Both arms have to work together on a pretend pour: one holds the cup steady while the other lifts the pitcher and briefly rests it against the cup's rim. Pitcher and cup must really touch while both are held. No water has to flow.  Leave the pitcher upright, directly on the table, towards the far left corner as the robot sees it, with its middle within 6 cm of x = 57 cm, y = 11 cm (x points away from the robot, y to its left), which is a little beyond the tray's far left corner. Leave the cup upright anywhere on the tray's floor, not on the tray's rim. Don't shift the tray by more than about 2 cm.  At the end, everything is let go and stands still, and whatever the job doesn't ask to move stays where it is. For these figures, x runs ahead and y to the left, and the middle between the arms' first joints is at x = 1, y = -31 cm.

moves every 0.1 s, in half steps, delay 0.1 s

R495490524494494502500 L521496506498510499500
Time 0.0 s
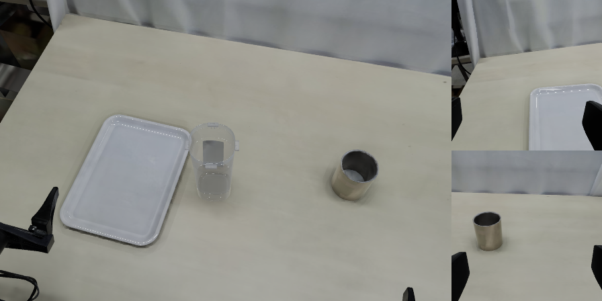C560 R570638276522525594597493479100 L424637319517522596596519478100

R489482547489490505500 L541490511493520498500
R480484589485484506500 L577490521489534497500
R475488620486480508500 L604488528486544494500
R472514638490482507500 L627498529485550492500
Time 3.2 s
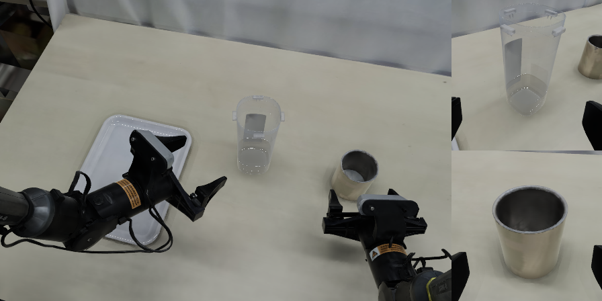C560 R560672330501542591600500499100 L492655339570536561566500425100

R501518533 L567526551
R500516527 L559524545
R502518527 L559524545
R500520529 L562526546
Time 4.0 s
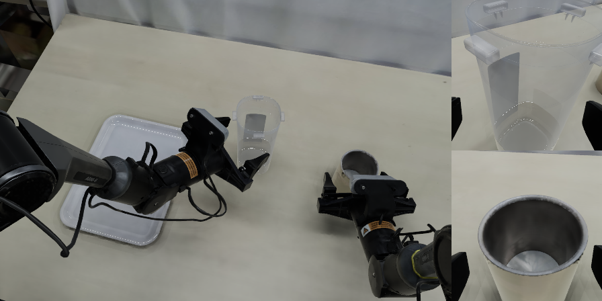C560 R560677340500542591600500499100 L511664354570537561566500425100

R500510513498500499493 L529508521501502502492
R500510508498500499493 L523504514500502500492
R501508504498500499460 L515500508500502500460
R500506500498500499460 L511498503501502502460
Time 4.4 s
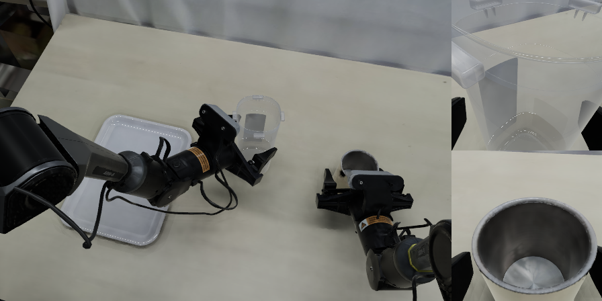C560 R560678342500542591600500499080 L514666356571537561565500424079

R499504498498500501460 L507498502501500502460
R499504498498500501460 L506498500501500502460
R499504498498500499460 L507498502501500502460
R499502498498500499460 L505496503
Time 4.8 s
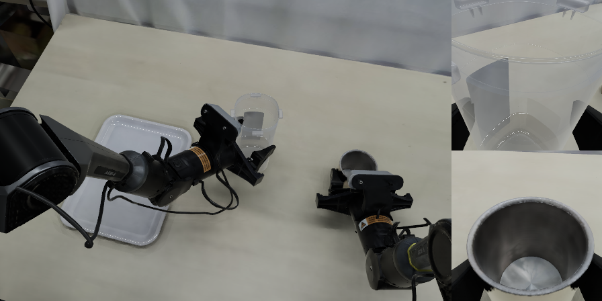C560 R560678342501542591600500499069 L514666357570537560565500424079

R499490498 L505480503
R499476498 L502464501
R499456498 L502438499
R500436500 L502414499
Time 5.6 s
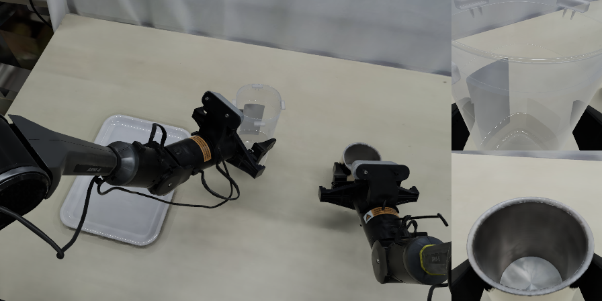C560 R560672342500545589600500499069 L514660356569542559565501424079

R500484500 L507460504506500492490
R500482500 L509460503508500491490
R500484500 L509462503508500491490
R500490500 L507474502504500493490
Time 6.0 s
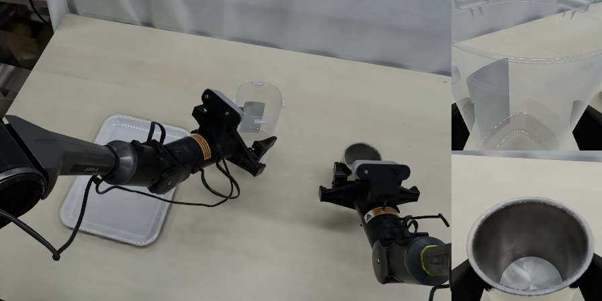C560 R560670342500544590600500499069 L514657357569540560565500424079

R501494502 L505484503503500495490
R501496502 L502490501
L502496501
hold
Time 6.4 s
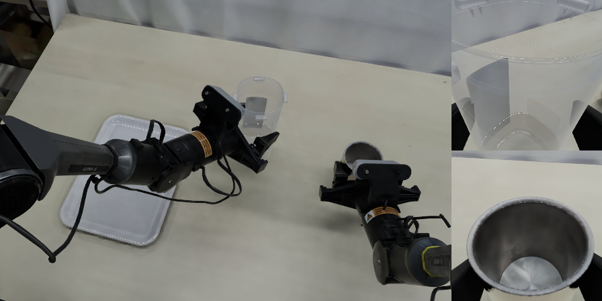C560 R560670342500543590600500499069 L515656357570539560565500424079

hold
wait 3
R485500500500494500490 L501500502509506508490
R473500502500488500490 L502498506515510514490
R451500502500480500490 L503496510526518526490
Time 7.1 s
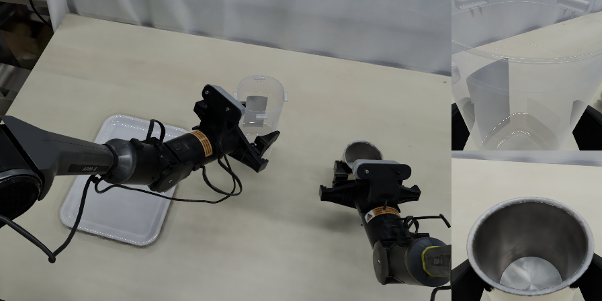C560 R559670342500543590600500501069 L515655357570538560564503423079

R434498503501472502490 L503496512533524534490
R420498503501466502490 L501500516537526541490
R414498505501464502490 L497502518540528543490
R411496508501462502490 L497504518540528543490
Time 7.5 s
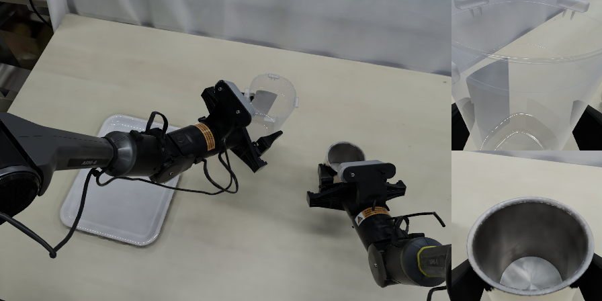C560 R548669342485543589599499517069 L517652359573538557549528418079

R409498510499462502490 L497506518540528543490
R417502508498466501490 L497508520542528542490
R422510504496468501490 L497512520542528542490
R434512501494472500490 L496518520542528542490
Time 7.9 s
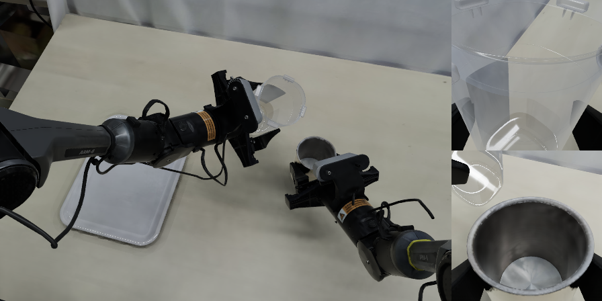C560 R535667343467541585593499536069 L519650361575539553527556421079

R444512502494476500490 L496524520540528543490
R457512502496482499490 L493528519537526541490
R465512502496486501490 L493530519536524537490
R478512502496492501490 L492532517531520533490
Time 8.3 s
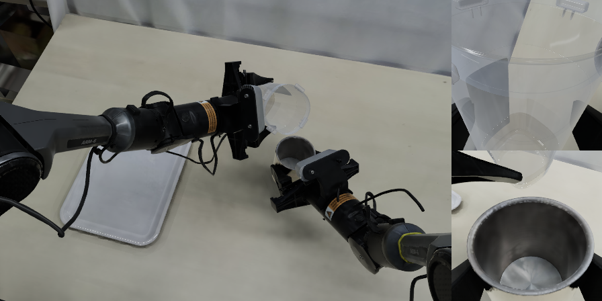C560 R528668343458541581589499547069 L520651363577541549502575434079

R486510502496496501490 L492536517527518529490
R492510502 L490540515522514525490
R495510504 L490544515517512522490
R497510503 L489542514511506517490
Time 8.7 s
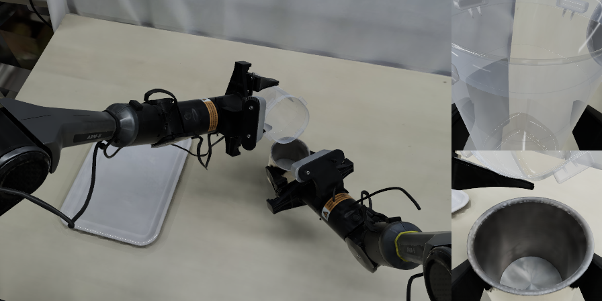C560 R526668343457542580588500548069 L520654365577543547487583445079

R497508503 L491538511505504511490
R499508502 L492528509502500508490
R499502502 L490522509
L490518507
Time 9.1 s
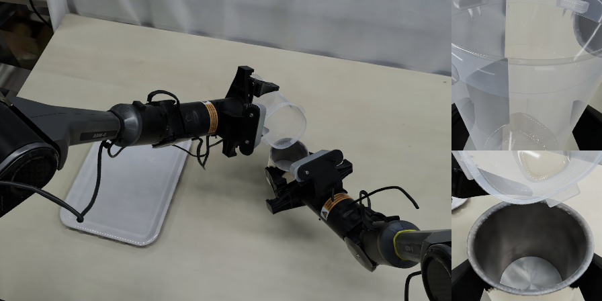C560 R526669343456543579588501548069 L520657365577544546483584449079

L490518507
L492518507
L492518507
L491516505
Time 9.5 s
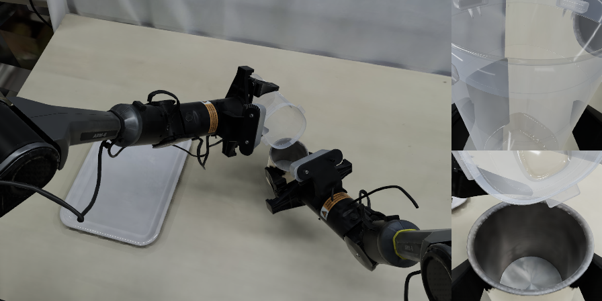C560 R526669343456543579588501548069 L520657365577544547483584449079

L493514504
L494512502
L496510499
L496508499
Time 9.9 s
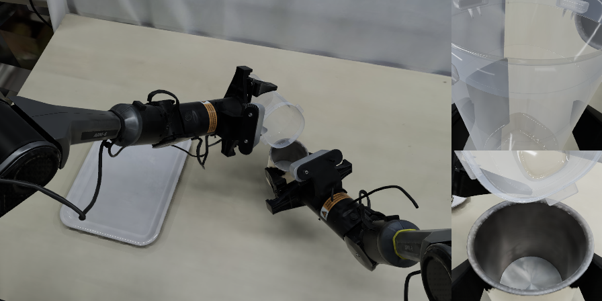C560 R526670343456544579588501548069 L519658366576545547483584448079

L498508499
L498508499
L498506499
L498506499
L498506499
L498506499
L498506499
L498506499
L498504499
L498504499
L498504499
L499504498
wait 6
L498508501
L498512501
L500512500
L501510498
L501508498
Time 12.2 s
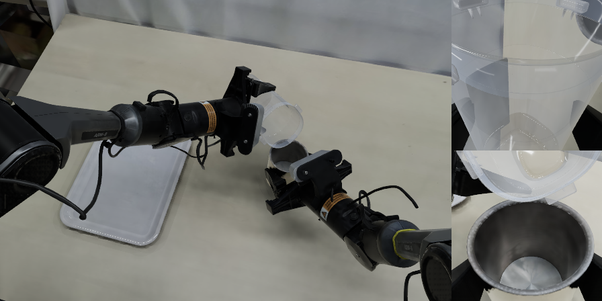C560 R526670343456544579588501548069 L519659366575545548483584448079

L501506498
L501506498
L501506498
L501506498
L501504498
L501504498
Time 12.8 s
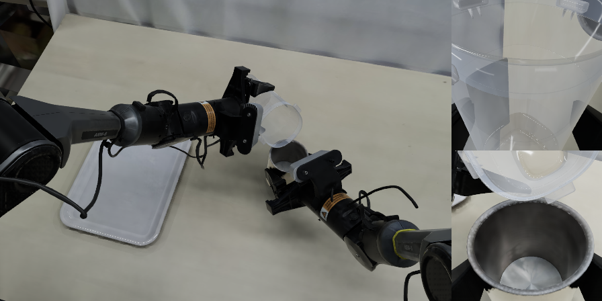C560 R526670343456544578588501548069 L518659367575545548483584448079

L501504498
L501504498
L501502498
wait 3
L501484498
L501464498
L482452510494492495490
L466438520488482489490
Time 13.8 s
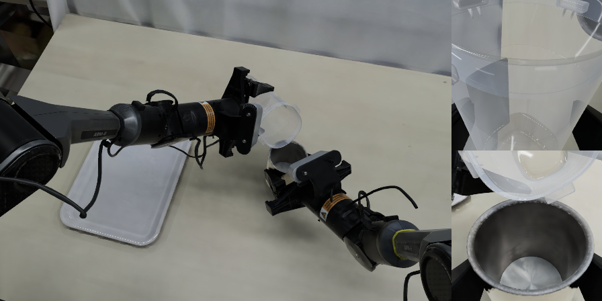C560 R525670343456543578587501549069 L517659366574547547482582446079

L442440538481466477490
R504508499 L422446552472454469490
R486514496493500496490 L409448566470446461490
R469514495493498496490 L403444574470442455490
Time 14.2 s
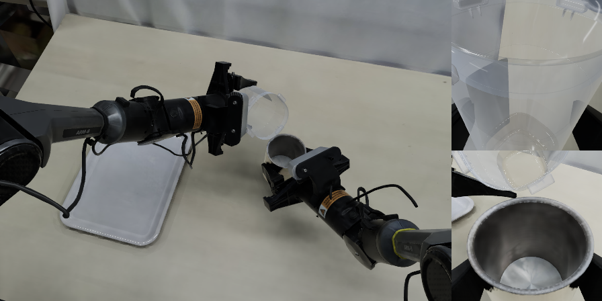C560 R524666344454539580587500549069 L507659370568550553497575433079

R438512495491494497490 L408436575475440449490
R415510494490492495490 L411428572478440446490
R396510495490490495490 L415424573481442443490
R388510496490490495490 L415422573485442442490
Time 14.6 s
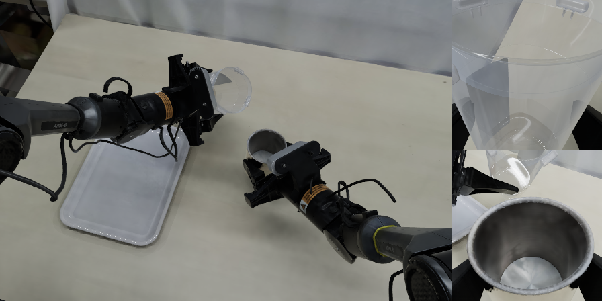C560 R511663345450538578584500554069 L490660379556551565531560426079

R384512497490490495490 L412422576487442441490
R384520497489490493490 L410424577491442440490
R384532497487492491490 L404426578493442440490
R384538495486492489490 L399428580496440438490
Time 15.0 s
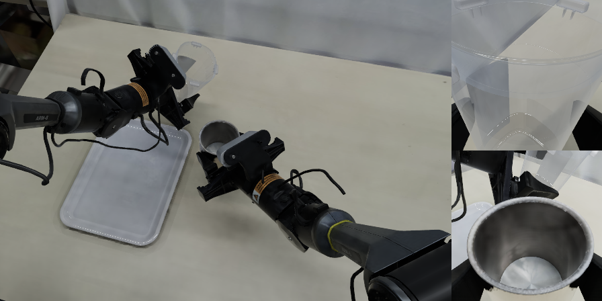C560 R490659347444536575580501559069 L475659388545549574564541435079

R384544495488492489490 L389434585499440440490
R384546495488492489490 L382442589501440441490
R386554496489490491490 L371452594504440444490
R386560496489490491490 L364454603509440445490
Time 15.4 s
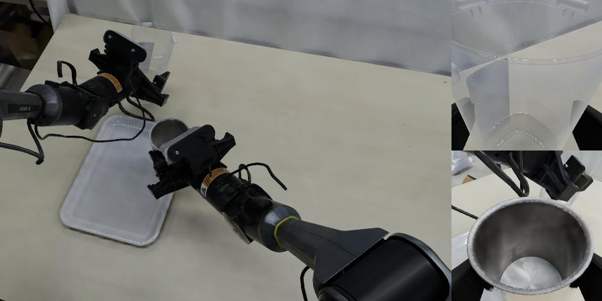C560 R469659348441537572577501564069 L456661398530548583588520457079

R400566494491490490490 L365454602514444454490
R414570492491492490490 L373456598518450461490
R439570491491492490490 L399454582519464473490
R458566492490494488490 L422450569521474479490
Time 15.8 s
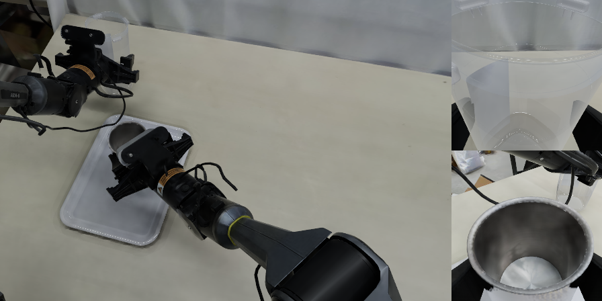C560 R452664348437537568574501567069 L436665409514546588598506482079

R479558492490496488490 L454444549520484484490
R493548492491498490490 L475442535519488486490
R502542491491498490490 L487442527517492489490
R505540490491498490490 L490442524517494489490
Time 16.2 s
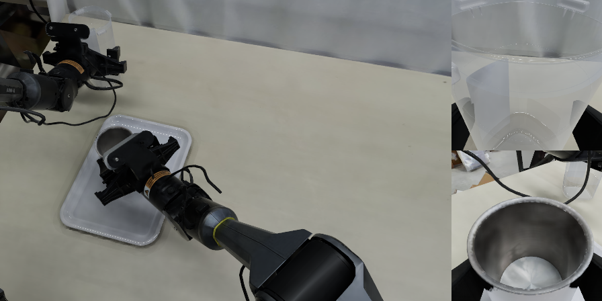C560 R449666348436537567573501569069 L431666413510545589599504486079

R505540490491500490490 L490442524518494490490
R505540490491500490490 L490442524518494490490
R506536492493500492490 L492444521516494491490
R505524494496500495490 L494454516512496492490
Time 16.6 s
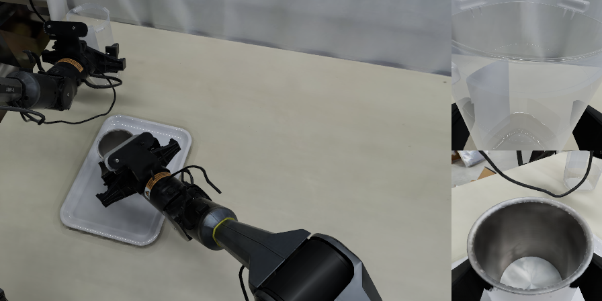C560 R449669347437541566573500569069 L430663414510541590599502488079

R503512497 L497466509509498495490
R501504498 L499478504
L501488502
R502504499 L502494499
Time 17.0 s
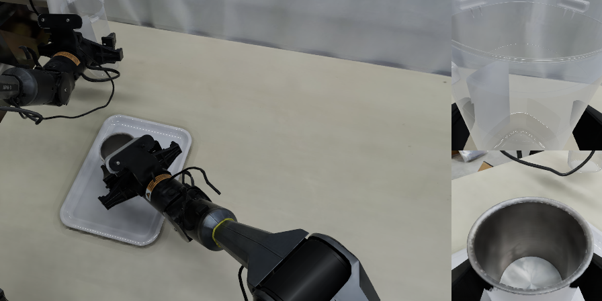C560 R450670347438542566573500568069 L430659416510538592599500490079

hold
hold
hold
hold
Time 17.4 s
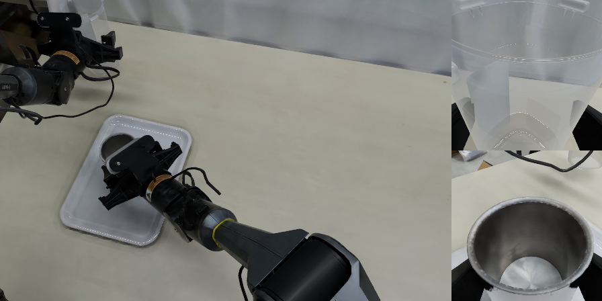C560 R450671347438542566573500568069 L430659416510537592599500490079

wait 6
R500510500 L502516499
R500522500 L500530500
R500530500 L500536500
R499530498 L500544500
R498524501 L499542498
R498518501 L499538498
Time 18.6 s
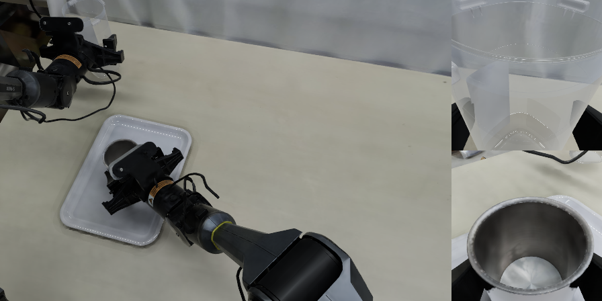C560 R450677347438543566573500568069 L430662416510537592599500490079

R498510501 L499530496
R498510501 L499526496
R500508500500500500531 L501522496498500501521
R500508500498500499531 L501520496498500501521
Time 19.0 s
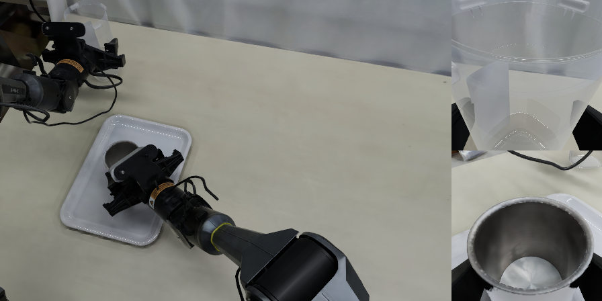C560 R450677347438541566573500568073 L430664416510536593599500489081

R500508500498500499526 L499520496496500501518
R500508500498500499506 L498526494494498502500
R500508500 L498528492492498502500
R500508500 L498528492492498500500
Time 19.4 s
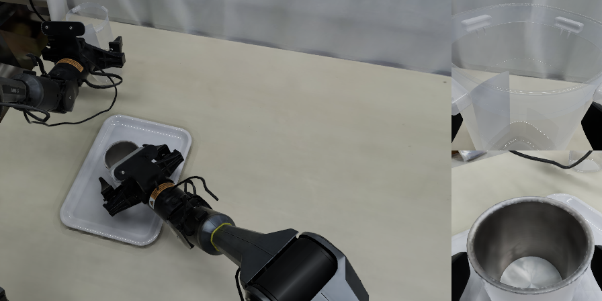C560 R450677347438541566573500568099 L430663417509534594599500490099

R500506500 L498528492492500500500
R517496480 L495518470492500500500
R537486462 L493508448494500500500
R551472447 L494488431
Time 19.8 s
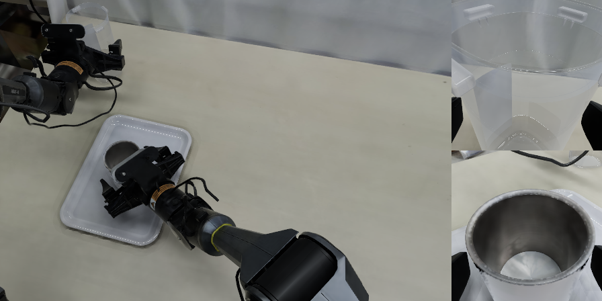C560 R453678343439544566573500568099 L429666411509538592600500490099

R551456445 L494462431
R544450452 L495452441
R536454460 L496458451
R541448456 L495452447
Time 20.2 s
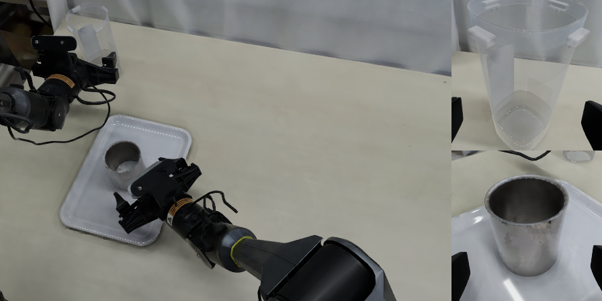C560 R461672336439543566573500568099 L428660402509538592599500490099

R549438448 L494444437
R536450460 L495454454
R517468480 L499476475
R504484493 L499498490
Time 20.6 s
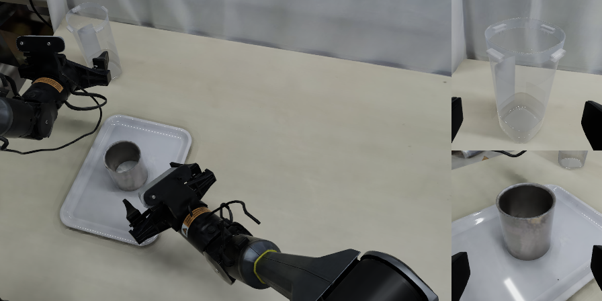C560 R466666331438543566573500568099 L428652396509535593599500490099

R503492495 L500506492
R503492495 L500506494
R503492495 L500504494
R501494496 L501502496
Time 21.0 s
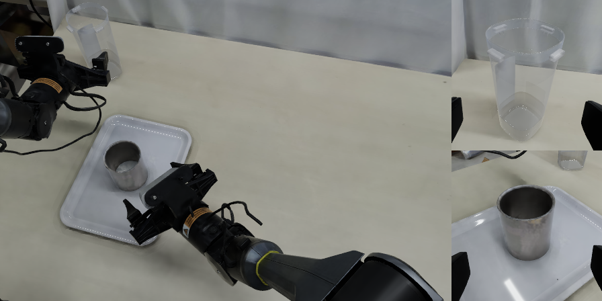C560 R466665330438542566573500568099 L428653395509536593599500490099

R499496498
hold
hold
hold
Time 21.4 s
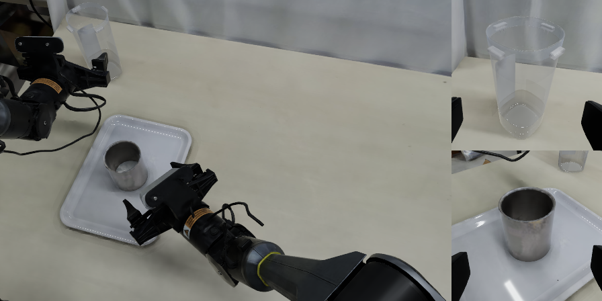C560 R466665330438542566573500568099 L428653395509537593600500490099

hold
hold
hold
hold
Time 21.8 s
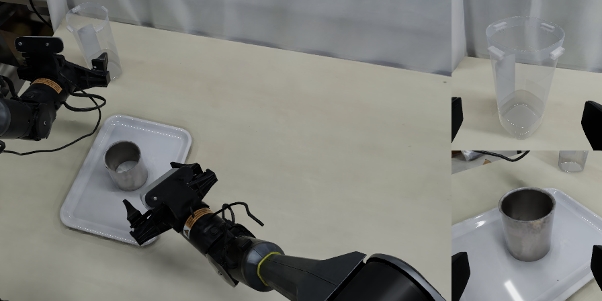C560 R466665330438542566573500568099 L428653395509537593599500490099

hold
hold
hold
hold
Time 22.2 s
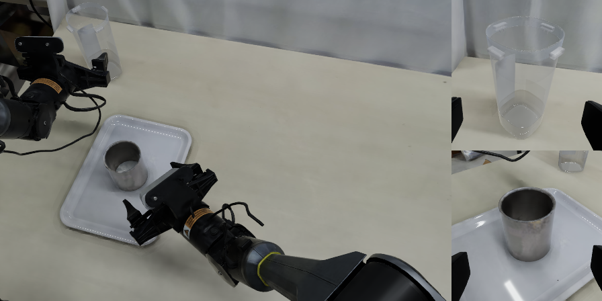C560 R466665330438542566573500568099 L428653395509537593599500490099

hold
hold
hold
hold
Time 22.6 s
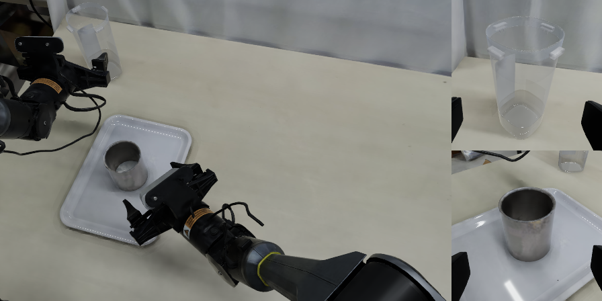C560 R466665330438542566573500568099 L428653395509537593599500490099

done
